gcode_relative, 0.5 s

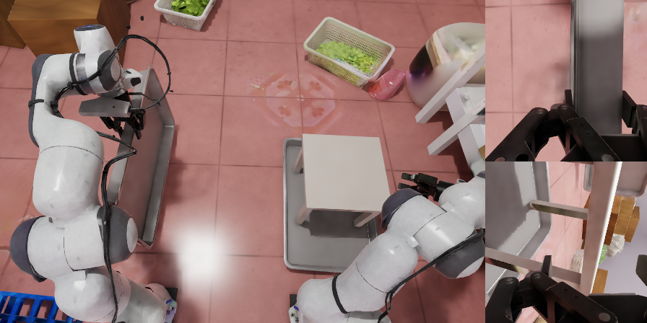R 443 -574 271, 39 87 -31, 0 34 94, 88. L 482 362 415, -32 -8 -95, 0 100 -9, 51. Camera -11 -3 1259, 45 0 -89, 5 -100 3

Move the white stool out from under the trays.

T1 G91 G1 X14.2 Y31.1 Z-6.8 A11.8 B-0.2 C1.0 S75.4
T2 G91 G1 X0.0 Y-0.4 Z0.0 A0.0 B0.0 C0.0 S10.3
